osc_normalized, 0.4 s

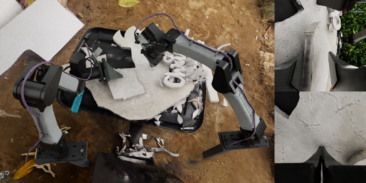R 393 -21 49, 29 28 -92, 69 -72 0, 0. L 320 145 72, 29 -93 -22, -32 -31 89, 46. Camera -150 110 868, 43 -5 -90, -7 -100 2

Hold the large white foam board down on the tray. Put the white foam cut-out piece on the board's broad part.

[0.000, -0.006, 0.004, -0.006, 0.008, 0.000, 1.00, 0.003, 0.003, -0.051, 0.250, -0.224, -0.030, -0.43]
